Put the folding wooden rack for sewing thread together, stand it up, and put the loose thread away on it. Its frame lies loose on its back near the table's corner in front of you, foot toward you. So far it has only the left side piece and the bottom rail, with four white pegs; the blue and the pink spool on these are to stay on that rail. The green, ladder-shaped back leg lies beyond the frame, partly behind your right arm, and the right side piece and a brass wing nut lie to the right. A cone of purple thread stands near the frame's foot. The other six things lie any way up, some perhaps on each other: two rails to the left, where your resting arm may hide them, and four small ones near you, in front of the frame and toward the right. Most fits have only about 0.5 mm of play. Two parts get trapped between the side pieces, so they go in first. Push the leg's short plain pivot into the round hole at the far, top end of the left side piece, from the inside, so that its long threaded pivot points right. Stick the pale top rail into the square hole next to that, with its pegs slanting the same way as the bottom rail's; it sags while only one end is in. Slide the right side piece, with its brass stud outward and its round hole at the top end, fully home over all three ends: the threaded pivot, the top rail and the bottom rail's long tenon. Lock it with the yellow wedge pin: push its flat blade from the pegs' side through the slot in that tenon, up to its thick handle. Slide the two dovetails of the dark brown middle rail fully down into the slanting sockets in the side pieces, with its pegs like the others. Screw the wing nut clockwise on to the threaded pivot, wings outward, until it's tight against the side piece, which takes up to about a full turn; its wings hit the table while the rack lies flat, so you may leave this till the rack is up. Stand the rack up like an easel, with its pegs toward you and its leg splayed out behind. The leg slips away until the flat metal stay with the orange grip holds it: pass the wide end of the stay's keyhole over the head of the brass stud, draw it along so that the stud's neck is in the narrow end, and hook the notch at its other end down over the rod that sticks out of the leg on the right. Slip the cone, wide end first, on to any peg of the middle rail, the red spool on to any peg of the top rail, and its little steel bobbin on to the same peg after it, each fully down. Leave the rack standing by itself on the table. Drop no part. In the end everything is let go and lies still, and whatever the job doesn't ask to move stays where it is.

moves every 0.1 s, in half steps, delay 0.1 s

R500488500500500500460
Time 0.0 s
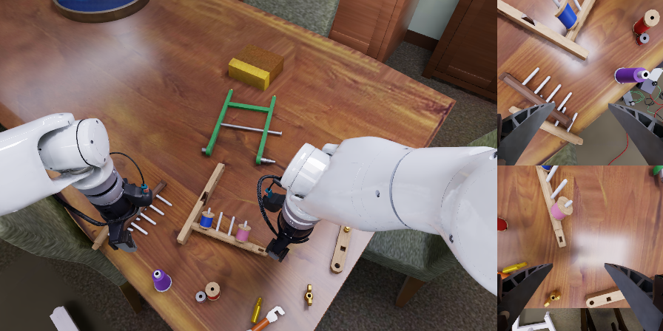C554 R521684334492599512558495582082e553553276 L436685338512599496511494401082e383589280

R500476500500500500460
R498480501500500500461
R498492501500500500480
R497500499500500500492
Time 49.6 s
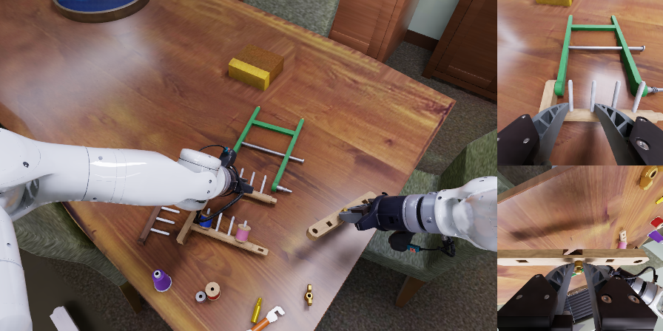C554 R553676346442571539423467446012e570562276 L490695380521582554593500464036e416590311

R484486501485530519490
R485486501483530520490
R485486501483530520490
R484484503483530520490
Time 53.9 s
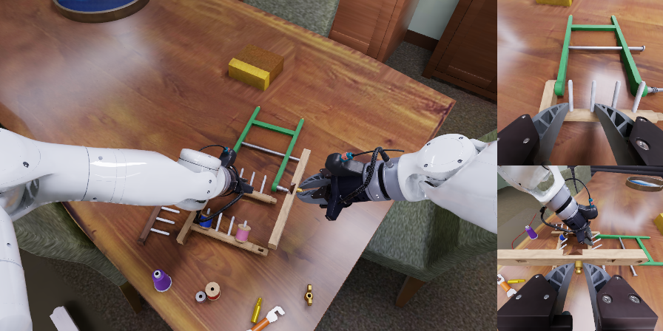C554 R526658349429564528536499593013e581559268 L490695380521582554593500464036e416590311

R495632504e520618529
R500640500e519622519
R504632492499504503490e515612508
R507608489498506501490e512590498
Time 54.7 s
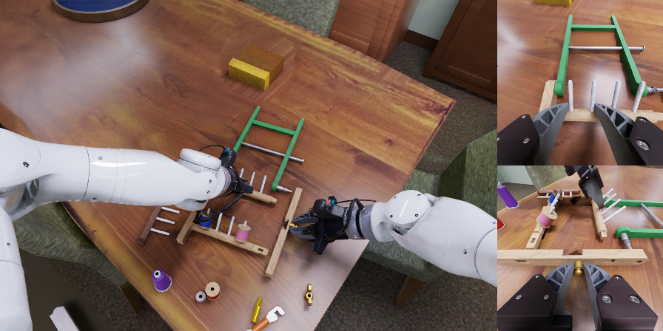C554 R526698348429564527536500593013e586593273 L490695380521582554593500464036e416590311

hold
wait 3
R499502498
R497504499
R498506501
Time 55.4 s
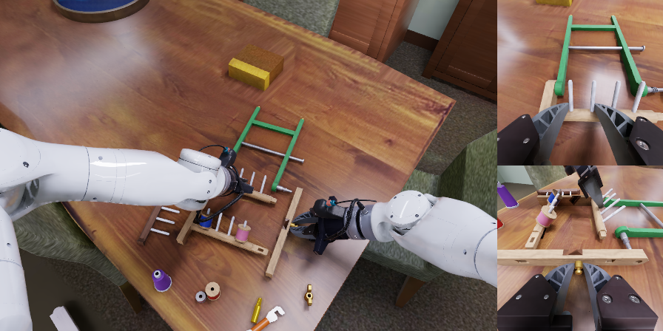C554 R527698348429564528536500593013e586593273 L490695380521582554593500464036e416590311

R498504501
R496502501
R494500502
R494500502
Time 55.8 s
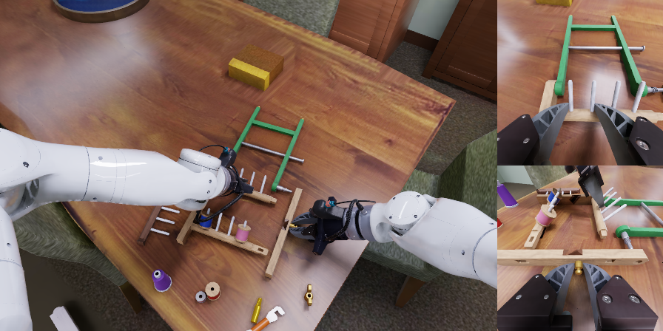C554 R526698348429564528536500593013e586593274 L490695380521582554593500464036e416590311

R495500504
R495502504
R495500504
R494500502
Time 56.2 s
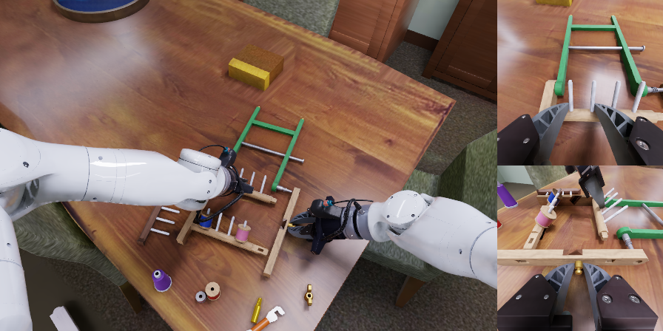C554 R525698349429564527536500593013e586594274 L490695380521582554593500464036e416590311

R493500504
R492500502
R495500504
R495500504
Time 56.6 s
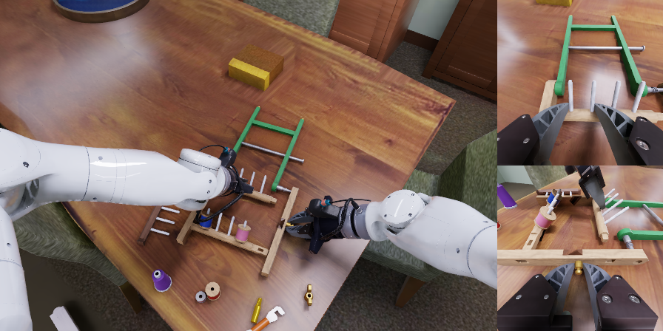C554 R524698349429564528536500593013e585594274 L490695380521582554593500464036e416590311

R495500504
R494500502
R494500502
R492500502
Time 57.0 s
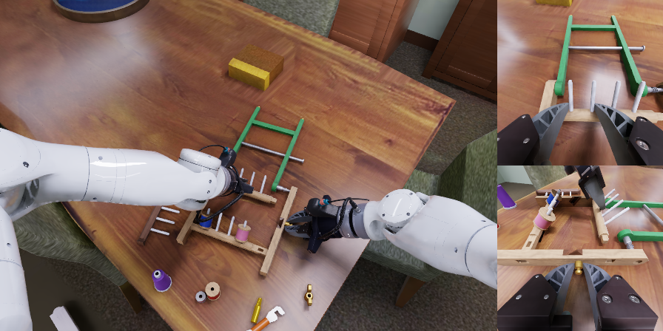C554 R523698350429564528536500593013e585594275 L490695380521582554593500464036e416590311

R493500504
R493500504
R493500504
R492500502
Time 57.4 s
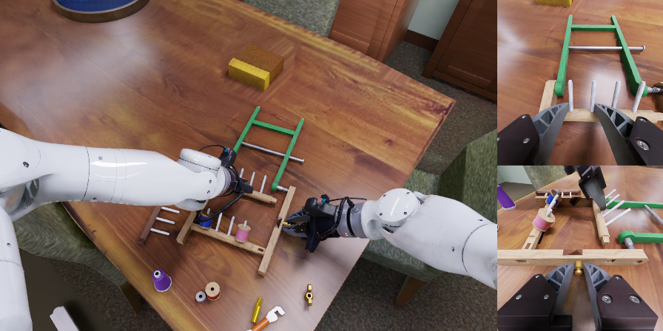C554 R522699350429564527536500593013e584594275 L490695380521582554593500464036e416590311

R494500502
R494500502
R493500504
R493500504
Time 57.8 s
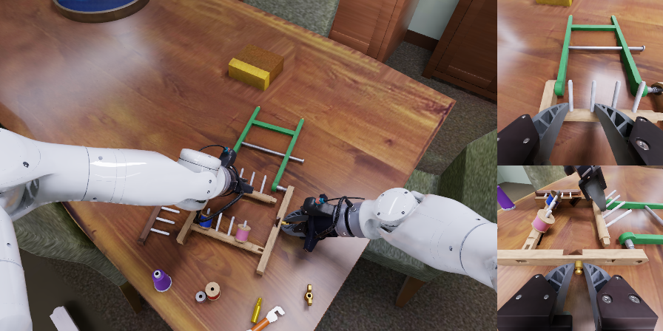C554 R521699350429564528536500593013e584594275 L490695380521582554593500464036e416590311

R494500502
R496500501
R494500502
R492498502
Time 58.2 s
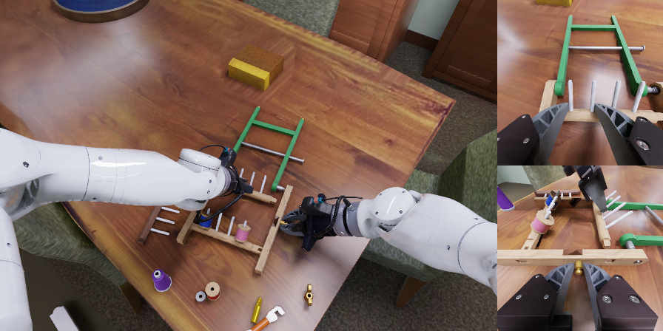C554 R520699351429564528536500593013e583594276 L490695380521582554593500464036e416590311

R493500504
R493500504
R492500502
R494500502
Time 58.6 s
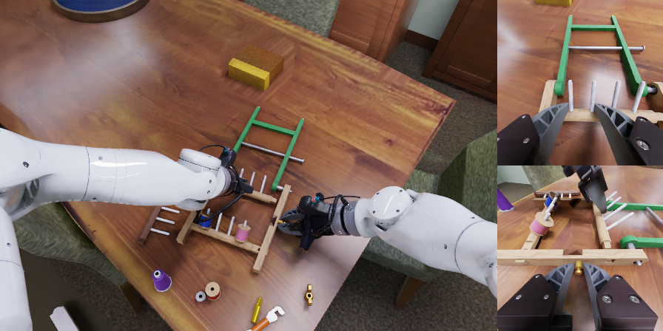C554 R519699351429564528536500593013e583594276 L490695380521582554593500464036e416590311

R494500502
R494500502
R493500504
R493500504
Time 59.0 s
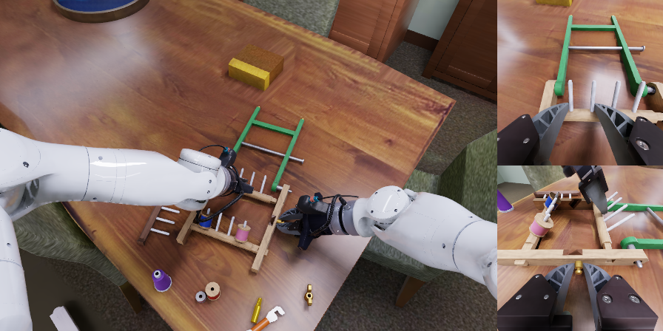C554 R518699352429564528536500593013e582595276 L490695380521582554593500464036e416590311

R492500502
R494500502
R494500502
R494500502
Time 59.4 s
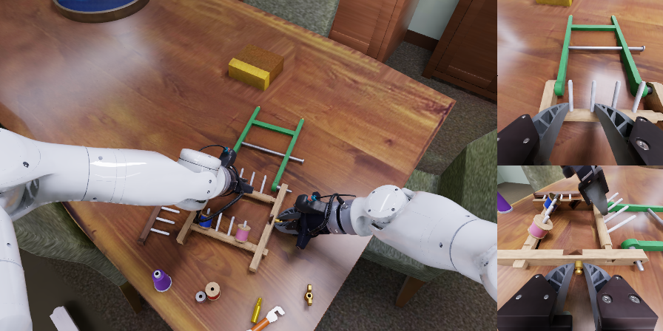C554 R517699352429564528536500593013e581595277 L490695380521582554593500464036e416590311

R492500502
R492500502
R492500502
R492500502
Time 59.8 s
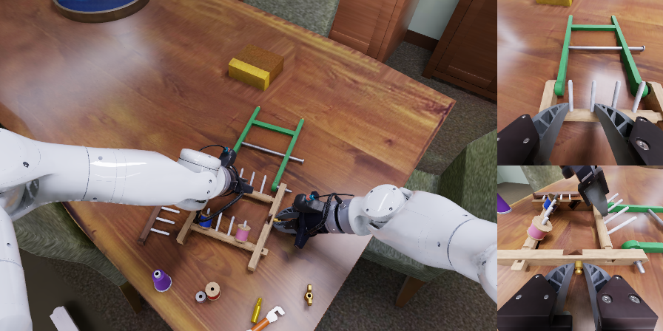C554 R516699352429564528536500593013e581595277 L490695380521582554593500464036e416590311

R492500502
R492500502
R492500502
R492500502
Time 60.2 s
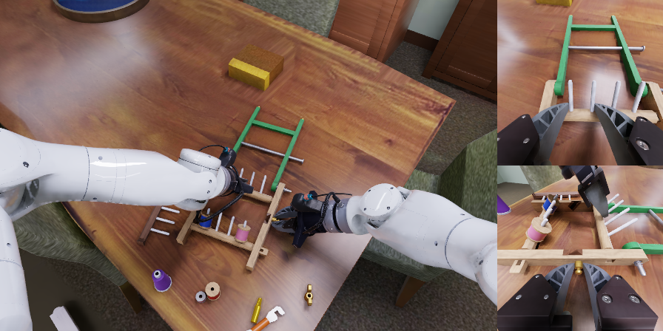C554 R515699353429564528536500593013e580595277 L490695380521582554593500464036e416590311

R494500502
R496500501
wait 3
R498500501499500498514 L500500500498502501514
R498500501499500498511 L500500500498502501510
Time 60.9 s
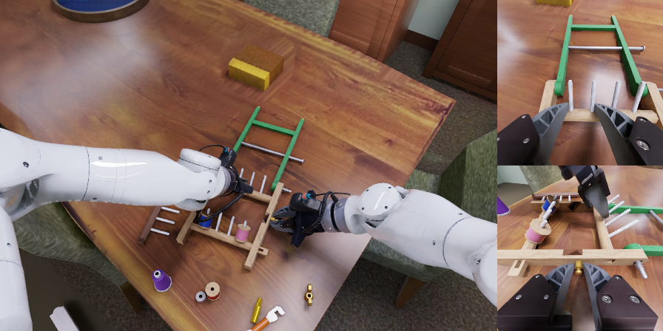C554 R514699353429564528536500593013e580595278 L490695380521582553593500464037e416590311

R500498500500500500509 L500498500500500500508
hold
hold
hold
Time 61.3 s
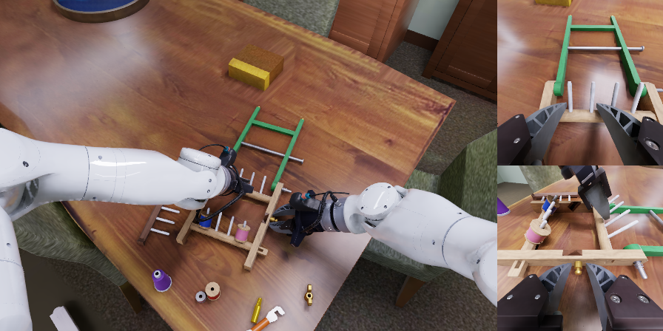C554 R514698353429565528536500593023e580594277 L490695380521582553593500464046e416590311

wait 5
R521482493
R541464484
R527458468505486490500
R498458450509472482500
R481454443511466482500
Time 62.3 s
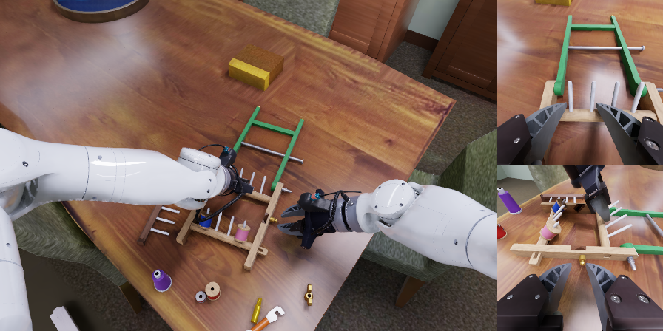C554 R519693349430566526533498594023e584589275 L490695380521582553593500464046e416590311

R483456442508468480500
R491476465505482488500
R497492490503494495500
R504504499
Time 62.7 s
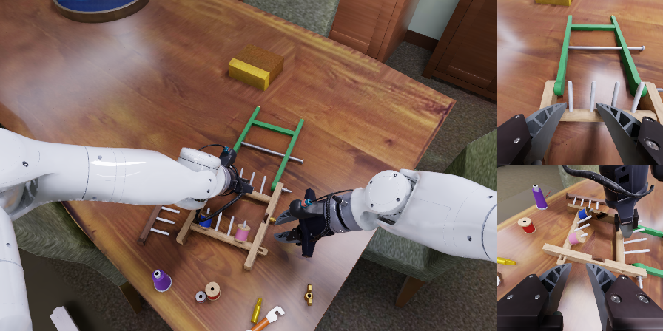C554 R515685339433572516513490599023e583576274 L490695380521582553593500464046e416590311

hold
R503502501
R503502501
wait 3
R496502493500496500500e498500501
R483506474498486494500e493498504
R466510446498472488500e485492507
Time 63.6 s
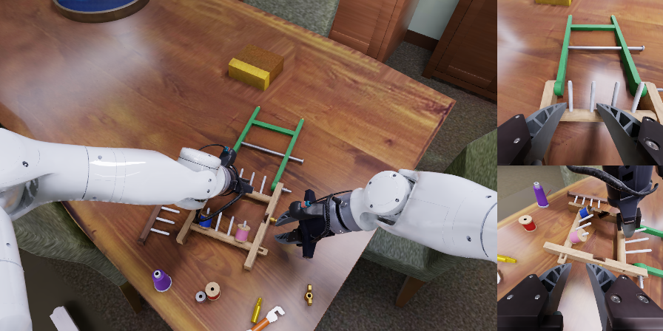C554 R515686338434574514510490599023e582575274 L490695380521582553593500464046e416590311

R449510422501458483500e478486509
R448512403501448479500e470480512
R453512395502442474500e464478514
R465512398507436470500e460476513
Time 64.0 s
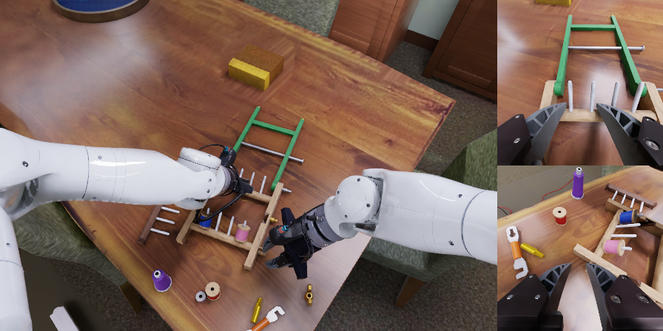C554 R508690322445583495477490597023e578572276 L490695380521582553593500464046e416590311

R475510405512432467500e458476512
R484508417514432466500e456476512
R489502434517434469500e455476510
R495498451522436472500e458476507
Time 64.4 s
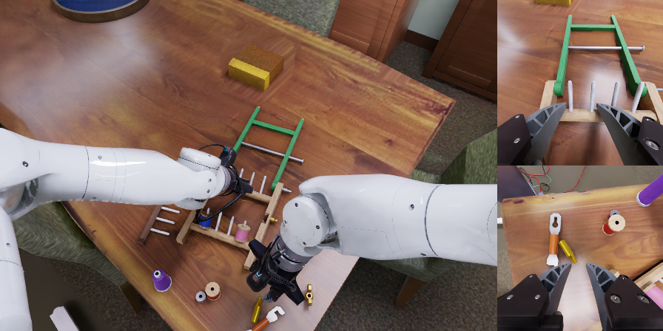C554 R506693305474595484433494574023e569568279 L490695380521582553593500464046e416590311

R496496468524440476500e461478504
R493492479521448481500e463482504
R490490489518458484500e469484502
R489490493515470489500e477490501
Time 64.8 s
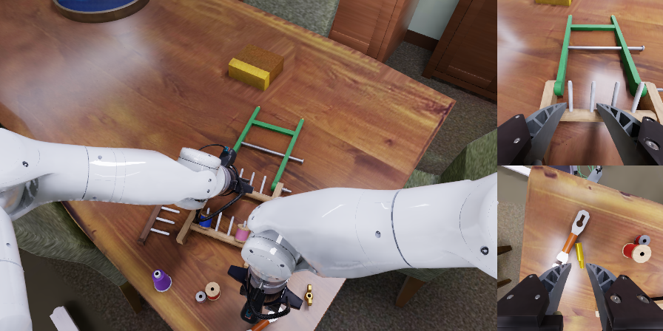C554 R506692300496600495409498541023e562564280 L490695380521582553593500464046e416590311

R490494495509482495500e487494500
R496496495504492499500e496496499
R499498496
R497498497
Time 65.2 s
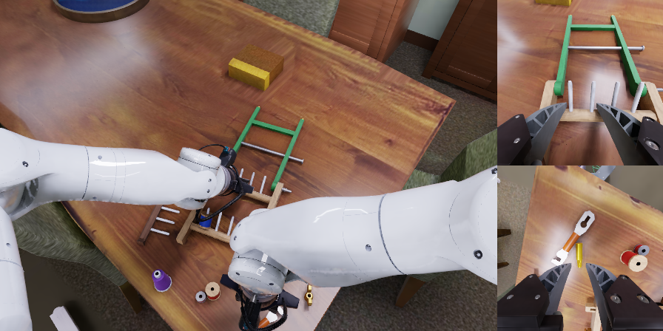C554 R505691299500600500405500530023e559562280 L490695380521582553593500464046e416590311

hold
hold
hold
hold
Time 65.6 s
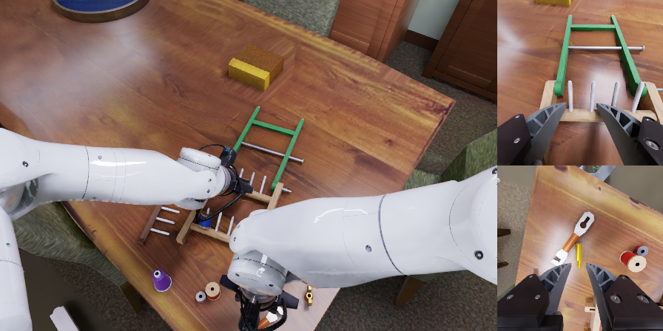C554 R505691299500600501405500530023e559563280 L490695380521582553593500464046e416590311

hold
R501522502500498500500e494514508
R501560502499492498500e483540520
R503572497497492499500e480548521
R501544491e487528513
R503514497
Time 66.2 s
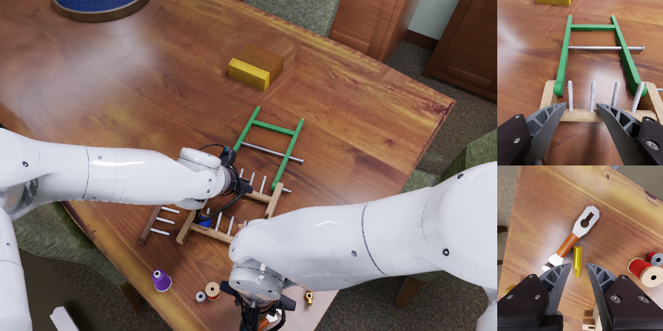C554 R504699300500600501404500526023e557568282 L490695380521582553593500464046e416590311

hold
hold
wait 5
R500500500500500500477
R500500500500500500476
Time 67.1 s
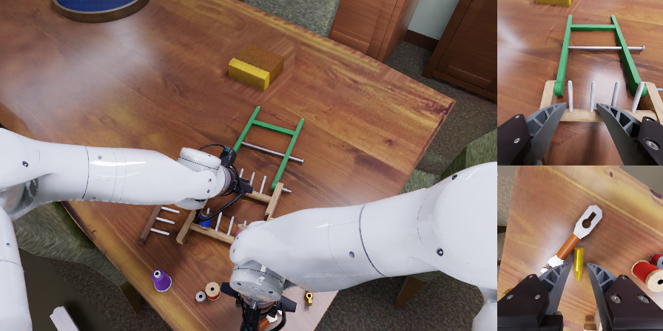C554 R505701299500600500403500526018e556569283 L490695380521582553593500464046e416590311

R500500500500500500487
R500500500500500500487
R500500500500500500487
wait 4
R500480500
R500460500
R498468501
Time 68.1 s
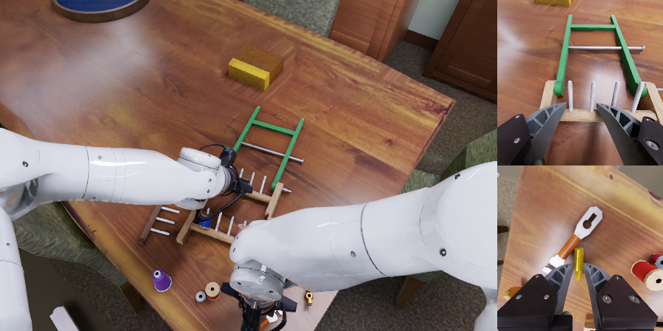C554 R505699299500600500403500526013e557568282 L490695380521582553593500464046e416590311

R498486501
hold
hold
hold
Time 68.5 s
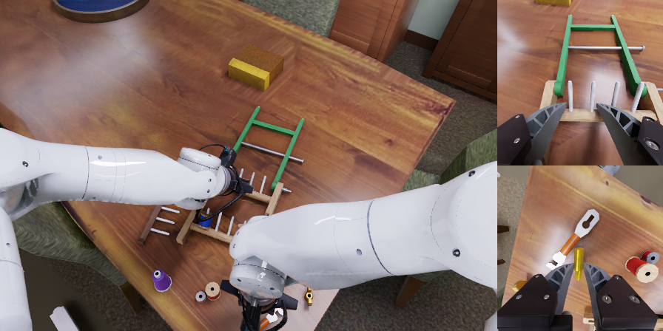C554 R505696299500600500403500526013e558566282 L490695380521582553593500464046e416590311

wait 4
R502504520e505510503
R516510562e517530507
R535518594e528546508
R539518582e527542506
R521510537e513522502
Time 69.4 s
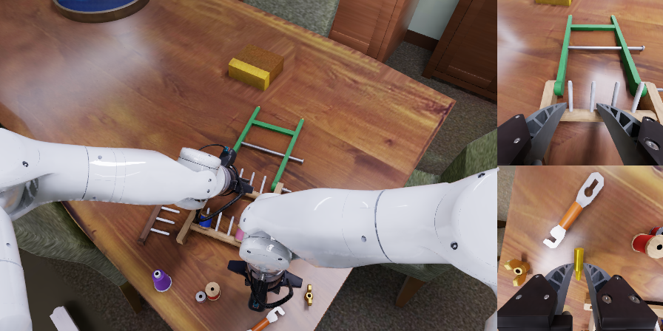C554 R509698311500600500403500525013e561570282 L490695380521582553593500464046e416590311

R506506506
R499502498
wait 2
R500504500
R500506500501498497490
R501506502
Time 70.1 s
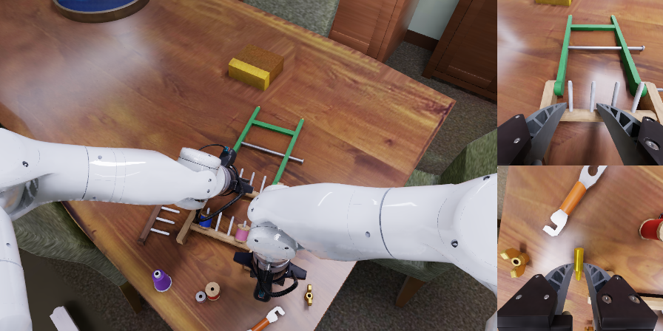C554 R511699314500600500404500526013e562573283 L490695380521582553593500464046e416590311

R502508499
R504508501501500497490
R503508501
R503508501503498497490
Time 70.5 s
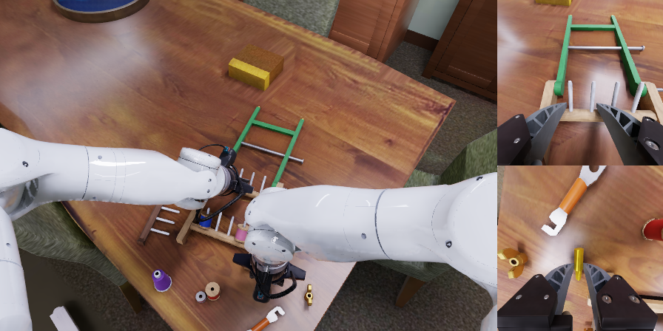C554 R511700314501600501403501526013e561573283 L490695380521582553593500464046e416590311

R503508501
R499508498
R502508499501500497490
R503508501
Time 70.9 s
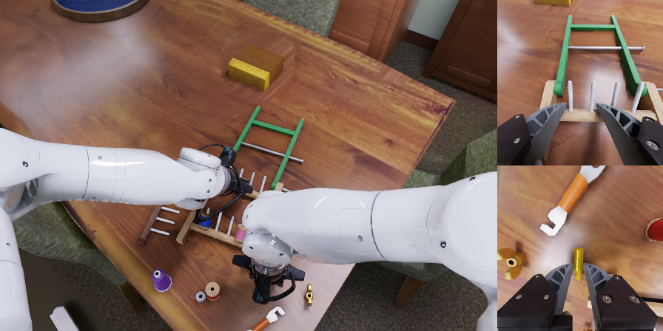C554 R511701314503600502403502525013e560574283 L490695380521582553593500464046e416590311

R500500500
hold
R500498500
hold
R500500500500500500514
R500500500500500500509
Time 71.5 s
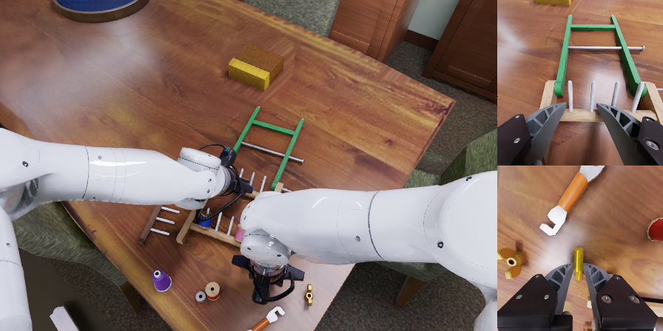C554 R511701314503600503403503525013e560574284 L490695380521582553593500464046e416590311

R500500500500500500507
hold
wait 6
R499500496510500499500
R498500494520500496500
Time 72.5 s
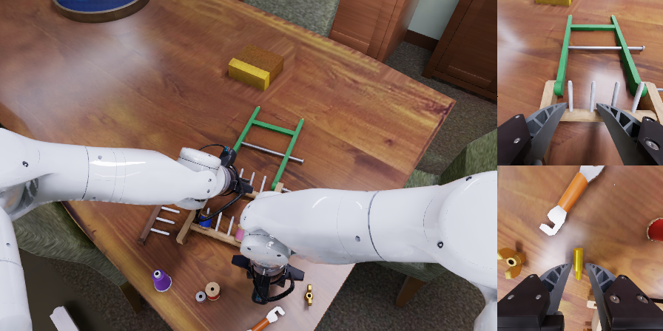C554 R511701315503600504403502525022e560573284 L490695380521582553593500464046e416590311

R501500489520498496500
R499500490518498496500
R499500492517500494500
R499502492517500494500
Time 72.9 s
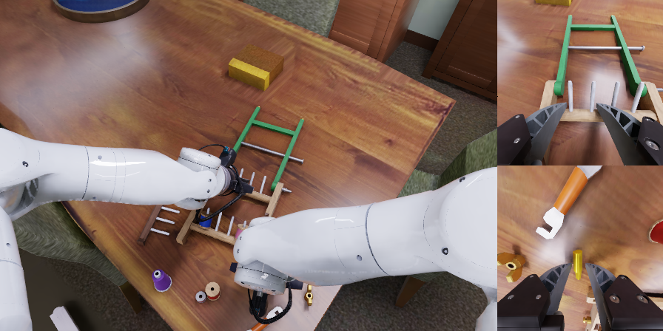C554 R510701314506598518403501526022e558571283 L490695380521582553593500464046e416590311

R500502494516498497500
R499502492514498498500
R500500494513500496500
R498500492513498496500
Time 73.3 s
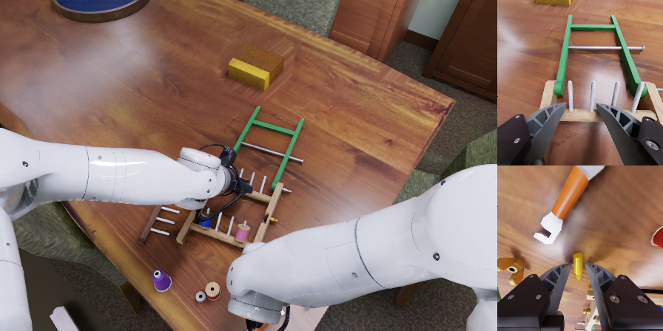C554 R510701313509595530404501527022e556571284 L490695380521582553593500464046e416590311

R498500494516498497500
R500502494510500497500
R499504492510500497500
R500502494514500498500
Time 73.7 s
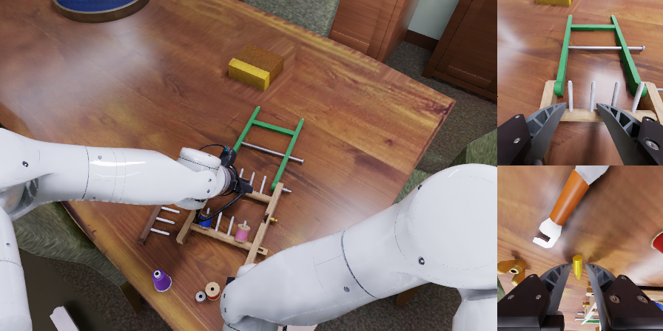C554 R510700312511592539404500527022e552571284 L490695380521582553593500464046e416590311

R499504490513498496500
R497502490513498496500
R498502492510498497500
R500504494e503514503
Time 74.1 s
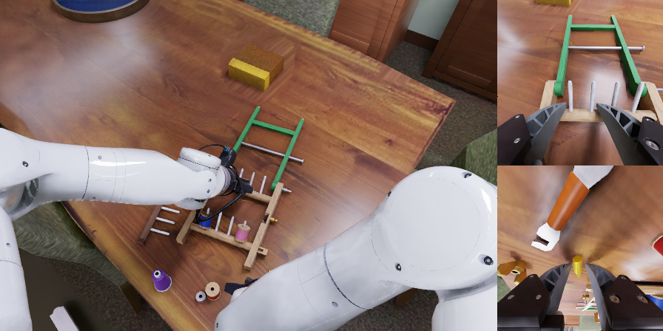C554 R510700312513587547404500527022e547573285 L490695380521582553593500464046e416590311

Re511510503
hold
R496500499
hold
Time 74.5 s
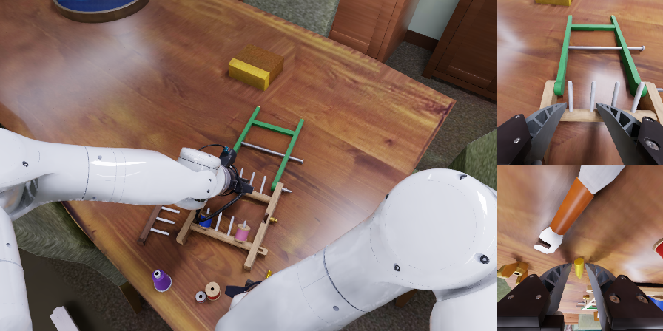C554 R510701311513586548403500526022e548574285 L490695380521582553593500464046e416590311

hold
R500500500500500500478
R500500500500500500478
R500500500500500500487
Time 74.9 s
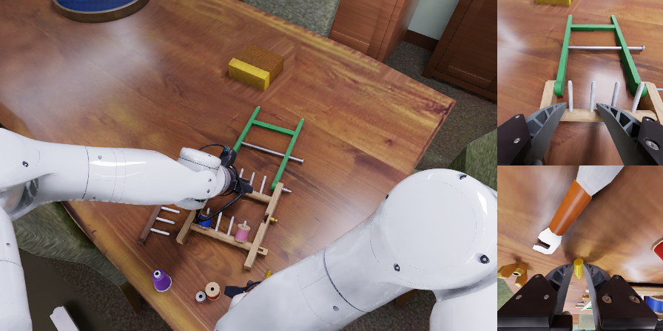C554 R510701311513587548403500526013e548574285 L490695380521582553593500464046e416590311

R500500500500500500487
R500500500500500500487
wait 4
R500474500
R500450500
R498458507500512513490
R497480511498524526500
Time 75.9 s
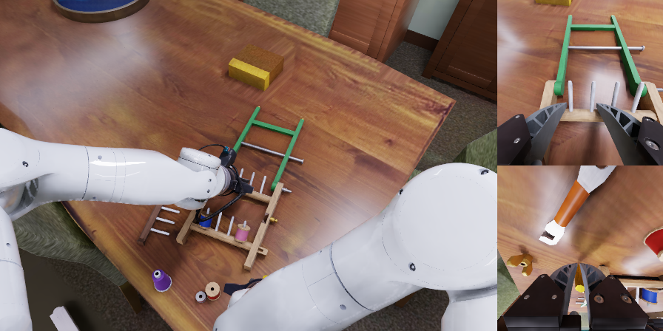C554 R510696311513587548403500526004e549571284 L490695380521582553593500464046e416590311

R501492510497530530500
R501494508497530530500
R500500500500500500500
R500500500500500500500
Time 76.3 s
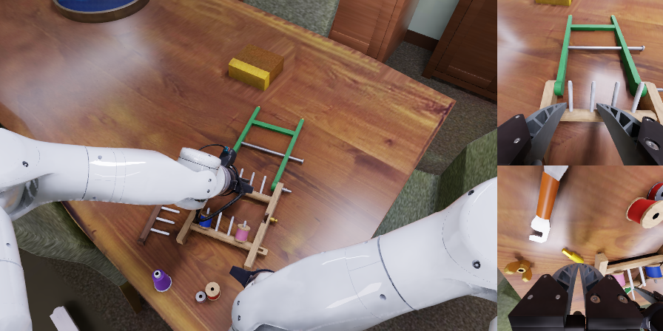C554 R509693314505589546412482543000e563573282 L490695380521582553593500464046e416590311

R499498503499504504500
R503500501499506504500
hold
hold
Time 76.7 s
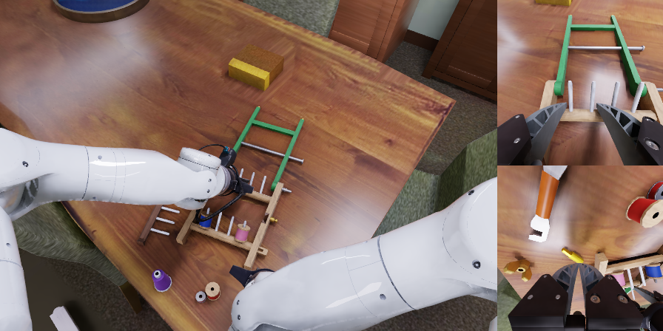C554 R509693314505589546412482543000e563573282 L490695380521582553593500464046e416590311

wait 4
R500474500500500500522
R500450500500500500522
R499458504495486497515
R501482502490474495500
